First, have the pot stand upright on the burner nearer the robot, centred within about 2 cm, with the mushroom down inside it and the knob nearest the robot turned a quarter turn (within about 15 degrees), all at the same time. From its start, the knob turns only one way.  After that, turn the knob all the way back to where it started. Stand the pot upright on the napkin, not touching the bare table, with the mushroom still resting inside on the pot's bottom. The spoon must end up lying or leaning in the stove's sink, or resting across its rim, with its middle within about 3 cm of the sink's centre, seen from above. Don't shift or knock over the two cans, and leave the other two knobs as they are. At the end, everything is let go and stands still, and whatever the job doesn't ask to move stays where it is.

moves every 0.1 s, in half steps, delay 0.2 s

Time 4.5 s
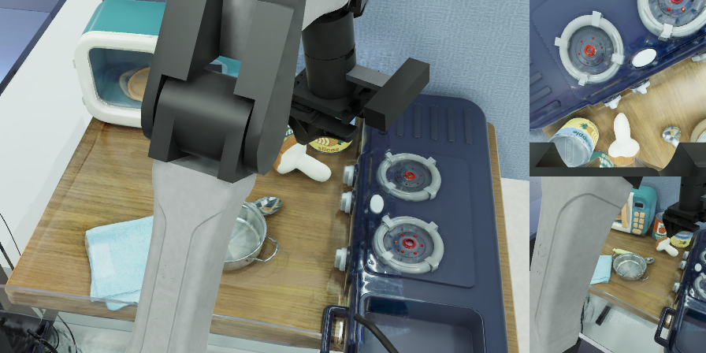C547 R520648402518598500438511422042

hold
R499508497498494499500
R499516496498488499500
R499528496498480499500
R500540494498474499500
R499546491497474501500
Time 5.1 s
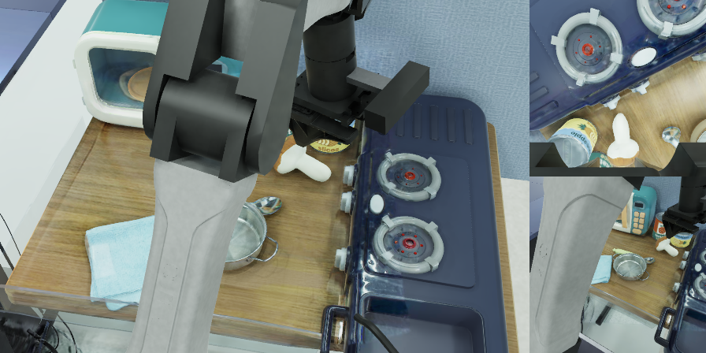C547 R520649403518598501440512421042

R498548489496476501500
R497548490496482501500
R496548492496488501500
R498542495496492501500
R498538495496492501500
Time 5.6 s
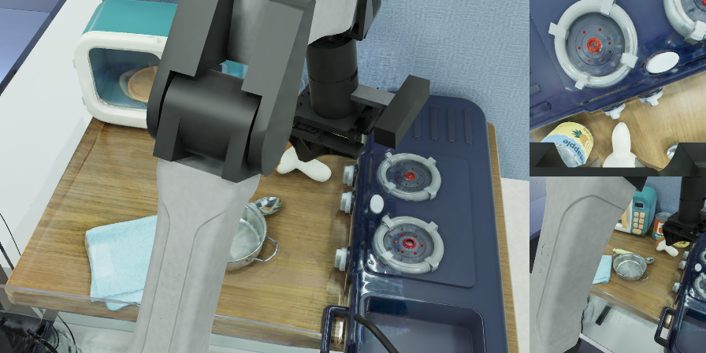C547 R521656403518598504448512415042

R498530495497494501500
R498526495497494501500
R498526495497494501500
R499530497
R499532496
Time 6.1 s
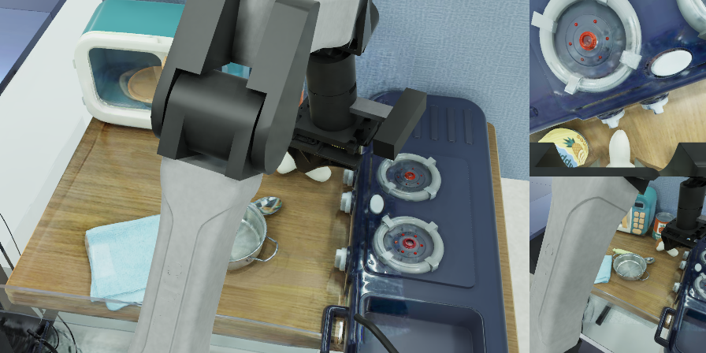C547 R520660403517598503449512415042

R498526493
R498518493
R499512496
R499512496
R499512496
